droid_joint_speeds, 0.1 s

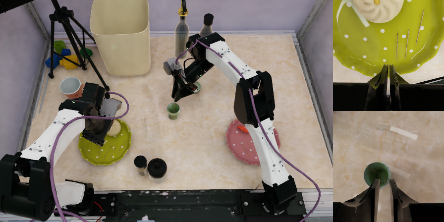R joints 25 142 131 -84 -58 -89, 363 8 101, -42 74 -52, 90 42 -13, 13. L joints -11 73 46 -50 3 13, 201 265 73, 19 -9 -98, -42 -91 0, 1. Camera -159 30 953, 48 1 -88, -1 -100 -1

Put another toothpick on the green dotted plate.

[0.01, 0.07, 0.05, -0.03, 0.02, 0.02, 0.85, -0.09, 0.86, 0.35, 0.02, -0.09, -0.09, 1.00]
